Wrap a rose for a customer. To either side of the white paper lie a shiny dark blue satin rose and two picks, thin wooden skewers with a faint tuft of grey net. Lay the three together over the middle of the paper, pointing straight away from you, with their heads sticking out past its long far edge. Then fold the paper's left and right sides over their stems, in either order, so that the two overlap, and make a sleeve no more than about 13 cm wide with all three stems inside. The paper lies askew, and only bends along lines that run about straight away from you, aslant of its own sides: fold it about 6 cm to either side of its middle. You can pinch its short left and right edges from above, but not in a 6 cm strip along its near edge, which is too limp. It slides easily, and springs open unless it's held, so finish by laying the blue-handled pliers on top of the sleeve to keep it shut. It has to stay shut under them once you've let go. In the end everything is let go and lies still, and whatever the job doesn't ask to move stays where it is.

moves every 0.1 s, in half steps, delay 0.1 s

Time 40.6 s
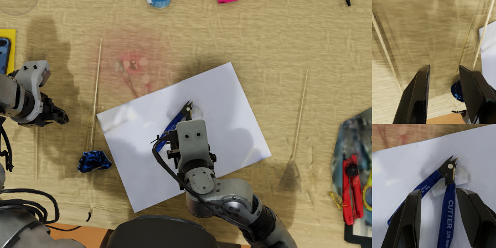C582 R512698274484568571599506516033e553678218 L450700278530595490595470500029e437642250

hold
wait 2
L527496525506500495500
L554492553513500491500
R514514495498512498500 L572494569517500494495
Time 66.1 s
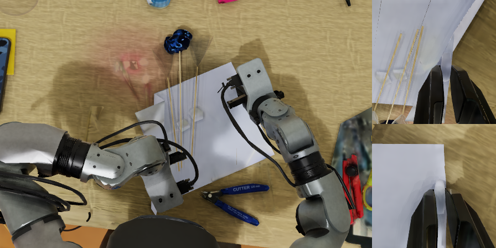C582 R543709299474578557591501541009e568660234 L500697257509600498408508461008e451644259

R502496502 L526540503500498484493
R502498502 L519536506502500484493
L509524505501500492493
R504500502 L502512504
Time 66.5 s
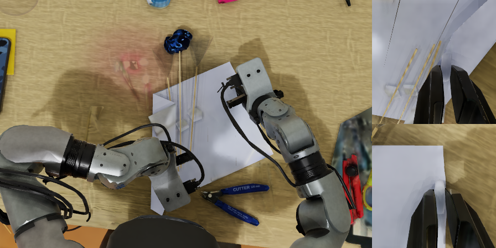C582 R542709300473577558591502541009e568660234 L506703257520598498410518461008e451649258

R504492502 L496504504519498472514
R502484500 L495502507538494442511
R498476498 L498494500547498429517
R494472499 L508486497549502429510
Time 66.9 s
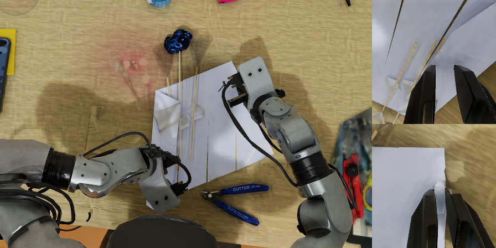C582 R543707300473577558591501540009e568660234 L504705258540591511418541460021e443650253

R492472499 L516480500533504454521
R486474499 L522476502516506478517
R482476500 L530474501505506491531e506514503
R484478500 L526478501502502496524e508516503
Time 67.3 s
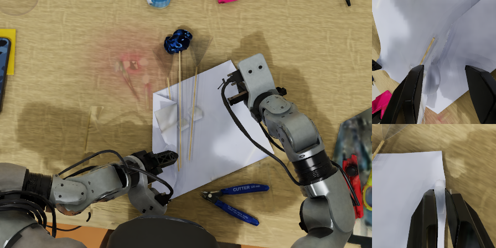C582 R542702300474577558592500540009e569658235 L505703259560576526431565469048e435651245

R486486499 L518484500500502498513
R488492499 L510488503
R490496501 L506496499
R490498501 L504498496
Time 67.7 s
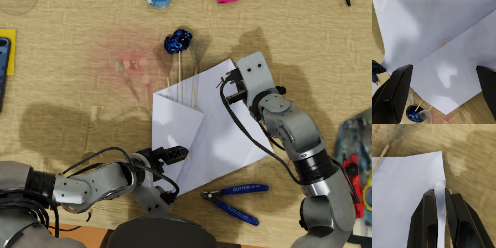C582 R541701300475577558592500540009e569658236 L508700260560575526431566469066e436652246

R490498501 L504500496
R490498499 L504500496
R494498501 L502500496
R494498501
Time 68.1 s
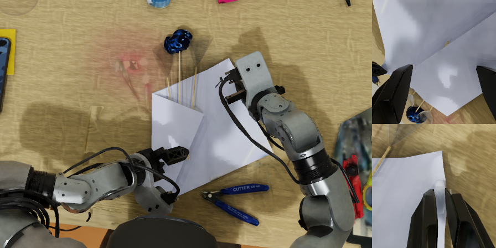C582 R541700300474577558592501540009e569658236 L508700260561575526431566469066e436652246

hold
hold
hold
hold
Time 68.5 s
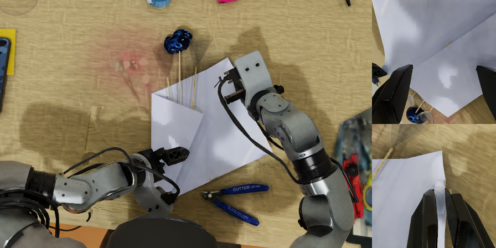C582 R540700300473577558591501541009e568658236 L508700260561575525431566469066e436652246

hold
hold
hold
hold
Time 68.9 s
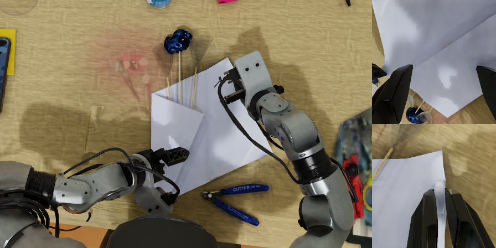C582 R540700300473577558591501541009e568658236 L508700259561575525431566469066e436652246

hold
hold
hold
hold
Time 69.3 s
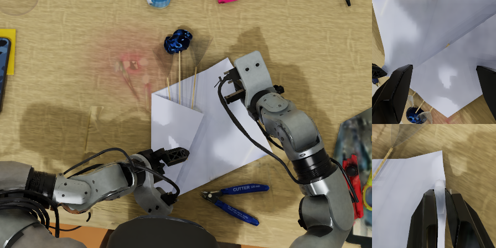C582 R540700300473577558591501541009e568658236 L508700259561575525431566469066e436652246

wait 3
R494494499 L496504498500498500484
R490486499 L490510497498496498484
R478476500 L485514495498494498475
R468470501 L483514496498496498482
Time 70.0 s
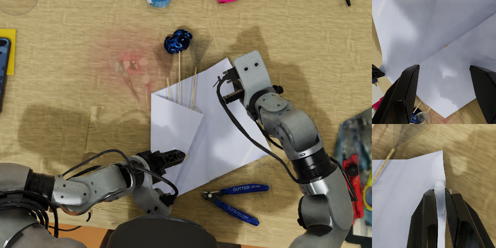C582 R539699300474577558592501540009e568658237 L507701259561575525432566468048e436652245

R456474501500498504493 L484516498498496498475
R452478499501498508493 L484516498496496498482
R444488500501500512493 L483518494496494498479
R440494500501500514493 L483518494494494501486
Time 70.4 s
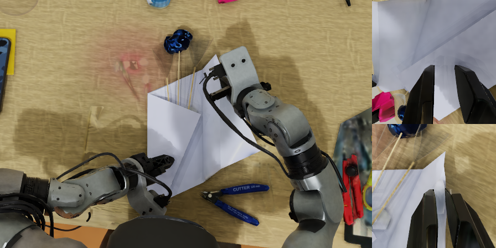C582 R531695300471576558591504541009e564658239 L505704258562574526434567466016e434652243

R440508502502500516493 L487512495496496500495
R446520502502502516493 L494506501
R456530503502502516493 L496506498
R466538500501502514493 L496506500
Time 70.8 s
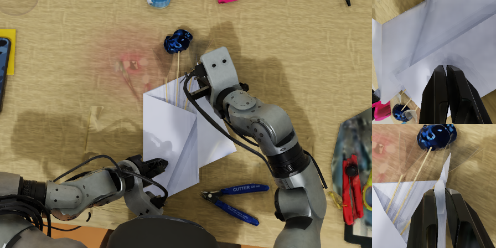C582 R520696300463572558590514541009e559662240 L503705257562574526435567464003e433652242

R478540498499500512493 L498494496500496504500
R483542494497500510493 L497482494503492508500
R495536490494498503493 L512462485505490510500e512532497
R505532487494500497493 L528450475505492508500e524572483
